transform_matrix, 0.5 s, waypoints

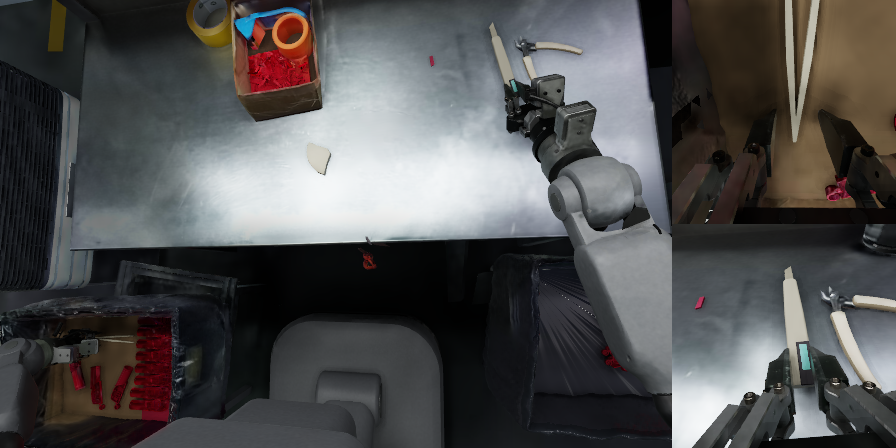R 643 -380 22, 79 20 -58, 25 -97 0, 18. L 68 768 -325, 0 14 -99, -100 -3 0, 36. Camera 301 -206 781, 11 20 -97, 2 -98 -20
right matrix: 0.559 0.246 0.792 0.643 0.141 -0.969 0.202 -0.380 0.817 -0.002 -0.576 0.022; gripper: 0.018
left matrix: 0.029 -1.000 0.000 0.068 -0.989 -0.029 0.145 0.768 -0.144 -0.004 -0.990 -0.325; gripper: 0.036

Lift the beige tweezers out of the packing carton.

right matrix: 0.554 0.249 0.794 0.644 0.139 -0.968 0.207 -0.383 0.821 -0.005 -0.571 0.013; gripper: 0.036
left matrix: 0.025 -1.000 -0.014 0.070 -0.989 -0.027 0.143 0.767 -0.143 0.011 -0.990 -0.327; gripper: 0.000
